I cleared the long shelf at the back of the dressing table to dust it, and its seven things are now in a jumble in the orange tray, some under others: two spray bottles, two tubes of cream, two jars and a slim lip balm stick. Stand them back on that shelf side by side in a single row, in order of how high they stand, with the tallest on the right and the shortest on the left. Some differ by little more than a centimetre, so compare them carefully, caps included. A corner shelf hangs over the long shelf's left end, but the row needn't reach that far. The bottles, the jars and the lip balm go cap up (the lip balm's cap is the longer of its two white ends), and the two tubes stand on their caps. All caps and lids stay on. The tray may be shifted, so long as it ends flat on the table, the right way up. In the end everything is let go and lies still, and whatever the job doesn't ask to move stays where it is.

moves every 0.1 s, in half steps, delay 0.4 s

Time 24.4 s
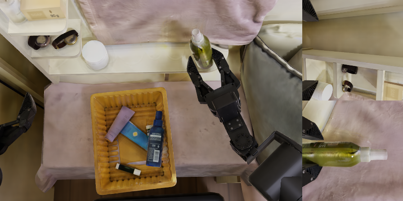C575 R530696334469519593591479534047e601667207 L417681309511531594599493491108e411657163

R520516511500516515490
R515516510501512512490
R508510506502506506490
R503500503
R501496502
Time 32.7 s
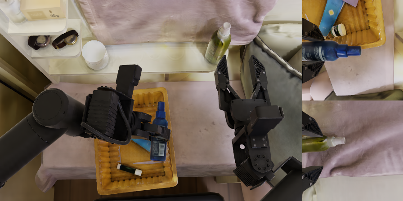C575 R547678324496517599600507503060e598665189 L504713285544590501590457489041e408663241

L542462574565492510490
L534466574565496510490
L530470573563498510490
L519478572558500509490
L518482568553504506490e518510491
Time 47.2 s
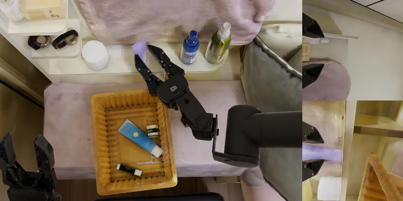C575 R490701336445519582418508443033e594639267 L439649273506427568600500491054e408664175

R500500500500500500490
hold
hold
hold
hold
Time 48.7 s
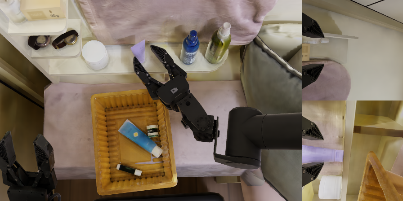C575 R491700333445518582418508443046e595639267 L439649273506427568600500491054e408664175

R489514379472464466500e546438488
R481516375468462459500e527440501
R475506382467466455500
R466500387467466455500
R463496398468466457500
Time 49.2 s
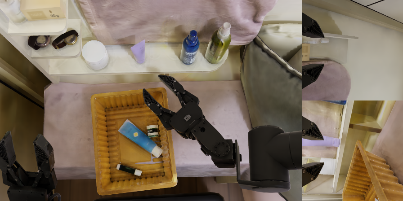C575 R496703310438536570429512431046e605630263 L439649273506427568600500491054e408664175

R465498408470470456500
R464500420470474456496e378466570
R465506424468476457500e362476557
R464514450476484471500
R469524471484490479500
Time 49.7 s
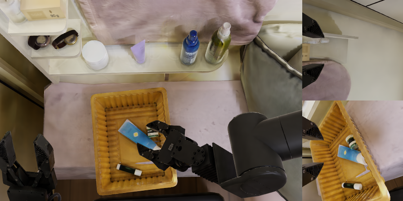C575 R491710278449580531457507410046e597616273 L439649273506427568600500491054e408664175

R487518489493496489500
R494506500
hold
hold
hold
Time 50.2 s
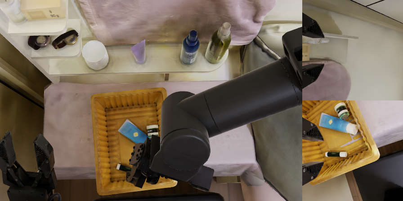C575 R485714262472596504472495404043e570611285 L439649273506427568600500491054e408664175

R494530500499502498486
R484558500499502498486
R487550497498502499490
R489550497e486552493
R482562503e482564488
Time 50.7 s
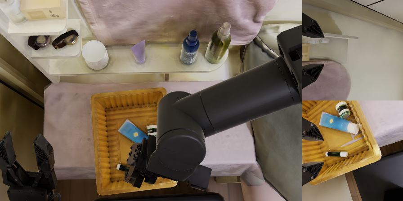C575 R484715263472596504472496404042e568613285 L439649273506427568600500491054e408664175

R484552494
R486540493
R488538501
R494534500
R496524499e499536488
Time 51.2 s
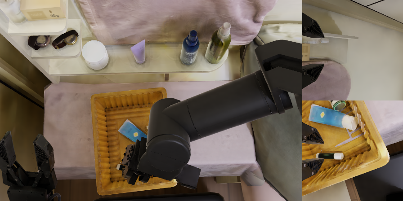C575 R480729263473596504471496404030e563623284 L439649273506427568600500491054e408664175

R498512499499500498489e505534488
R495504497500502500489
R494500502501500502473
R498500501500500500478
R500498500500500500486
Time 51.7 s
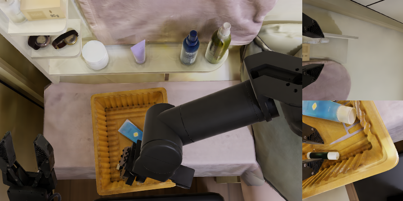C575 R478737263474596503471496404029e561630282 L439649273506427568600500491054e408664175

R498500501500500500486e507514494
R498478501500500500486e512508497
R498458501
R497442503
R497438505
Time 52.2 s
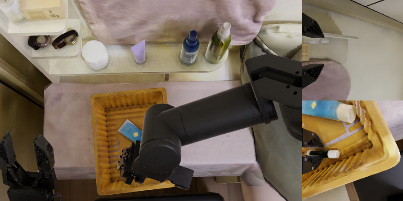C575 R478737263474596504471496404015e561632281 L439649273506427568600500491054e408664175

R497460505
R499486504e508504498
Re505510497
hold
hold
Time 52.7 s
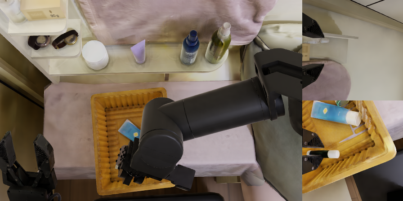C575 R478727263474596503470495405015e563630282 L439649273506427568600500491054e408664175

hold
R496478516489506511490
R491456529477510521490
R490442556463522533490
R487436570451530542490
R494444580447538541490
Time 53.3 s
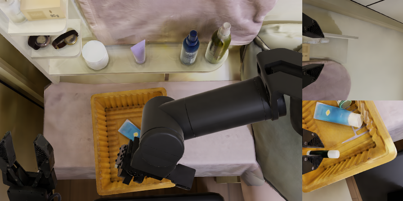C575 R477725263472596501470493405015e566630281 L439649273506427568600500491054e408664175

R493450574444538538490
R494454570443540534490
R494458570442542532490e515540477
R497464565440542532490e506548478
R497468561438544531490
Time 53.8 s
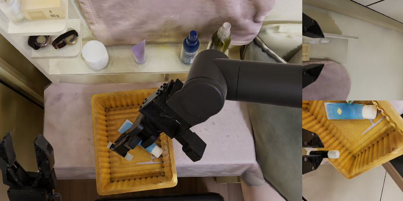C575 R474710275440575474462444426015e583629278 L439649273506427568600500491054e408664175

R498472556439544527490
R498474554440544524490
R499478550440546524490
R502482547440546524490
R505490544440546522490
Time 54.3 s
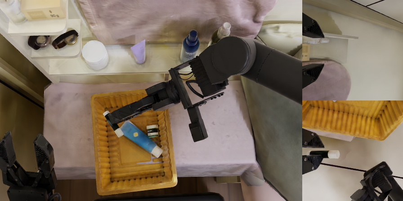C575 R472698291411536472468407483015e587638272 L439649273506427568600500491054e408664175

R505492542441548520490
R503492534442550522490e541546429
R504492530442550522490e539544428
R505494528444552523490
R505494526446552523490
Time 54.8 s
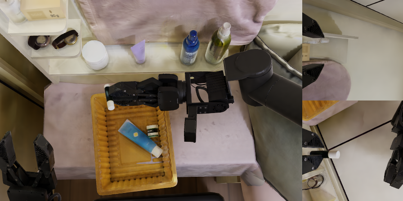C575 R471690306400505503497410544015e590648263 L439649273506427568600500491054e408664175

R504498524448554524490
R504500524450556524490
R504508522452556523490
R502510522457558524490e444560453
R502518522463558524490e423566450
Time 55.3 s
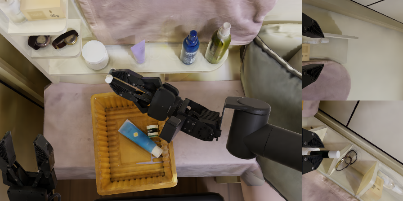C575 R473689317414500551543446572015e597658248 L439649273506427568600500491054e408664175

R504524522467556525490
R505536526475550521490
R504544530480544518490
R500550531485532514490
R497548534492522508490
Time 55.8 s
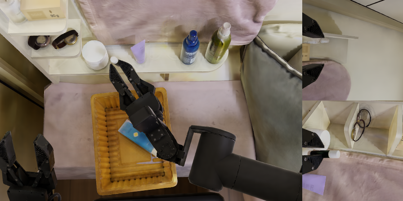C575 R476693326452513587585485550015e585670238 L439649273506427568600500491054e408664175

R500540531497512503490
R496528524
R500514515
R502502506
R501498502
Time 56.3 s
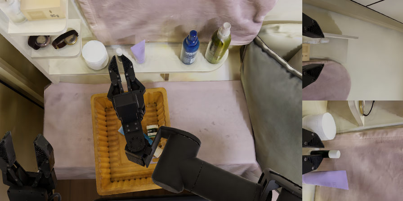C575 R476703333477521595597501523015e566677233 L439649273506427568600500491054e408664175

R501498502
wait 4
R498504501496500499490
R497510497491500498490
R497504497
R498502499
R499504498e502494516
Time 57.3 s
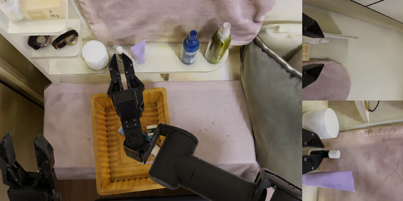C575 R476707336478522595598501522015e563677234 L439649273506427568600500491054e408664175

R499508498e505494517
R498508499
R499510498
R499512498
R499514496
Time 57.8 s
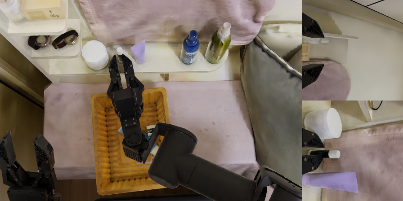C575 R476708335479524595598502522015e564677235 L439649273506427568600500491054e408664175

R498516494e501496512
R500500500500500500490
hold
hold
R499502496
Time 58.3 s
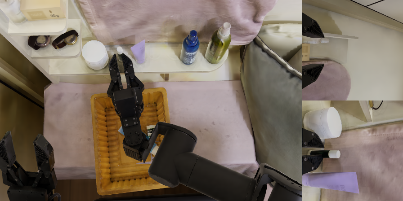C575 R476708336479523595598502521015e564676236 L439649273506427568600500491054e408664175

R499502496
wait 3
R499502498500500500514
R500502500500500500507
R500500500501500502505
hold
R505496478
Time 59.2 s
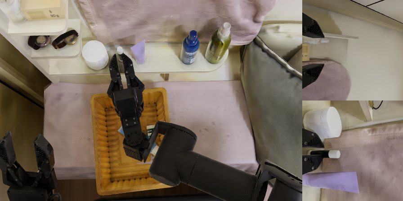C575 R476708336479523595598502522015e564676238 L439649273506427568600500491054e408664175

R510490458e525500493
R509486442498498499500e539498490
R510480435496494499500
R506476453486482493500
R502478470476472488500
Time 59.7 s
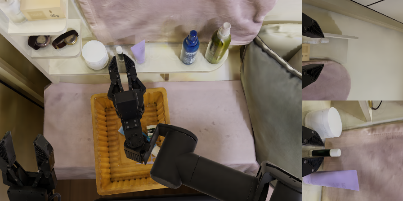C575 R477708333479523595598503521021e566676237 L439649273506427568600500491054e408664175

R506458490471462483500
R506452492465454476500
R508444500468454473512
R507446502470456473512
R507454496467456467518e474432596
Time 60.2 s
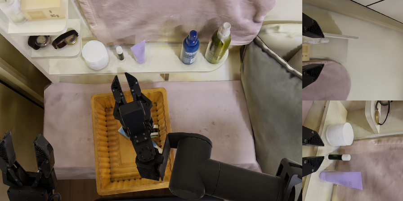C575 R478707320467541585593499537021e579671240 L439649273506427568600500491054e408664175

R507460496466458464512e448426601
R502468485467462461521
R506478478468464457516
R507502448467474453528
R514520434470484448521e412386565
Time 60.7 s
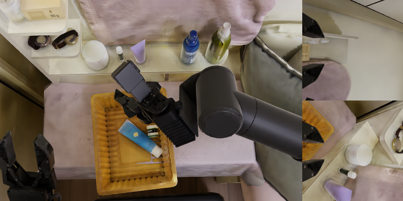C575 R480701311455579543567498574037e583654261 L439649273506427568600500491054e408664175

R517552415476504455514e440418539
R525566421490522461505
R521570432494520477500
R508560452497516490500e497512497
R503534479499510496500e500500500
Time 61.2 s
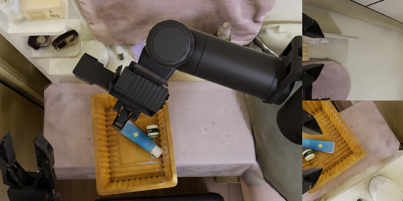C575 R482702295485599505549504587069e563633281 L439649273506427568600500491054e408664175

R505510495
R499498502
hold
hold
R495528505501500502486
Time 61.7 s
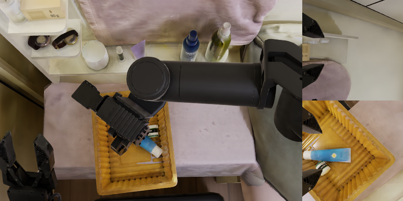C575 R486715283500600501561499580072e559632281 L439649273506427568600500491054e408664175

R492558510501502502486
R497552503498502501489
R497552497
R496564499
R501556496
R501544496
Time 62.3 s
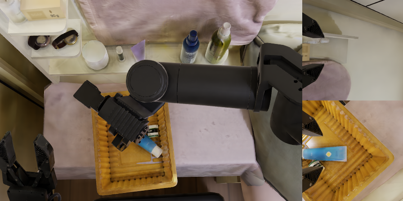C575 R485721285499600502561499579060e558634280 L439649273506427568600500491054e408664175

R499540498
R501534496
R501526496
R499514498500500500484
R499506498500500500484
